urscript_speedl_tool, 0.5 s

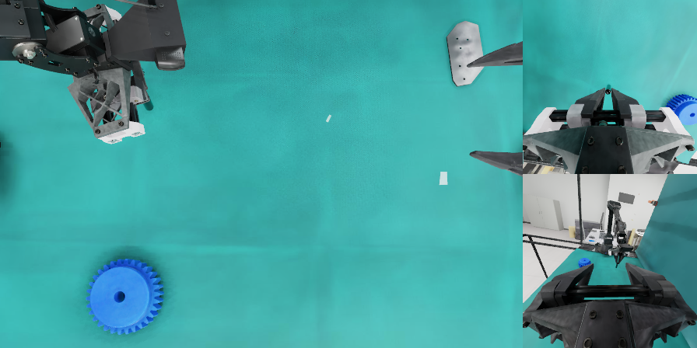R 185 388 133, -100 3 0, 0 -18 98, 70. L -159 596 227, 26 96 8, 23 1 -97, 11. Camera 686, -1 98 20, 100 1 0

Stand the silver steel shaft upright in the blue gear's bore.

speedl(in_tool([0.000, 0.000, 0.000, 0.00, 0.00, 0.00]), a=5) # right
rq_move(0) # right
speedl(in_tool([-0.025, 0.125, -0.041, -0.10, -0.08, 0.37]), a=5) # left
rq_move(255) # left
